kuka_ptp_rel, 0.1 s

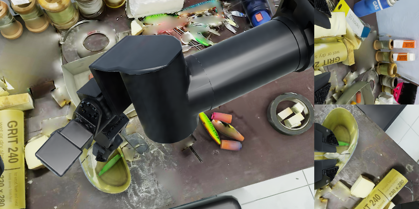R joints -89 -22 93 -121 -29 54 51, 309 101 129, -12 33 -94, 78 61 12, 13. L joints 19 9 28 -154 -13 72 -55, 374 331 144, 79 -22 -57, -26 -96 0, 82. Camera 167 -3 767, 30 -8 -95, -26 -97 0

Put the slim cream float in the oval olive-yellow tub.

R: PTP_REL {A1 0.61, A2 0.10, A3 0.67, A4 0.41, A5 0.46, A6 -0.39, A7 -0.46}
R: GRIP(0.0)
